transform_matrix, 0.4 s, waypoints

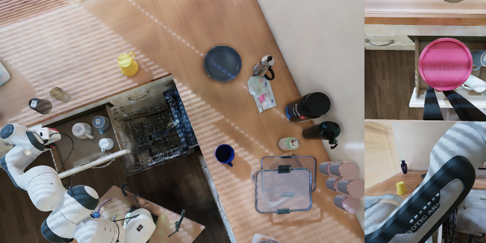R 205 619 -12, -12 -12 -98, 69 -72 0, 13. Camera 450 -66 1333, 12 5 -99, 38 -92 0
matrix: 0.714 0.689 -0.124 0.205 0.678 -0.725 -0.124 0.619 -0.175 0.004 -0.985 -0.012; gripper: 0.013

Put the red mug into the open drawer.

matrix: 0.713 0.690 -0.124 0.205 0.680 -0.724 -0.121 0.619 -0.173 0.002 -0.985 -0.117; gripper: 0.000
